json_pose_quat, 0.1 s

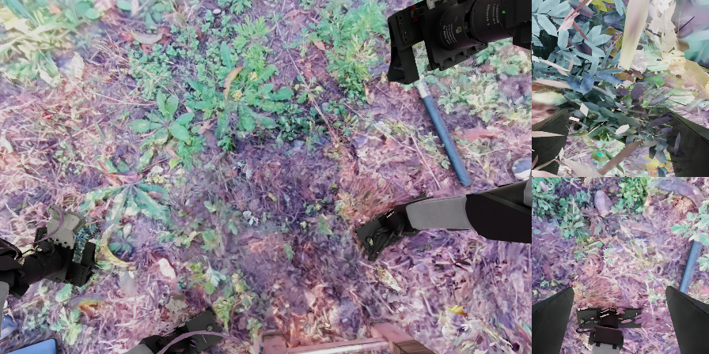R 278 -361 483, 45 0 -89, -2 -100 -1, 87. L 290 449 200, 17 -19 -97, -71 -71 2, 85. Camera 145 -12 940, 16 -7 -99, -46 -89 -1
{"right": {"position": [0.278, -0.361, 0.483], "rotation": [0.003, -0.973, 0.011, -0.231], "gripper": 0.087}, "left": {"position": [0.290, 0.449, 0.200], "rotation": [0.056, 0.916, -0.380, 0.114], "gripper": 0.085}}

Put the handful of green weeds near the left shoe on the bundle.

{"right": {"position": [0.278, -0.361, 0.484], "rotation": [0.003, -0.973, 0.011, -0.232]}, "left": {"position": [0.291, 0.451, 0.213], "rotation": [0.053, 0.916, -0.379, 0.117]}}
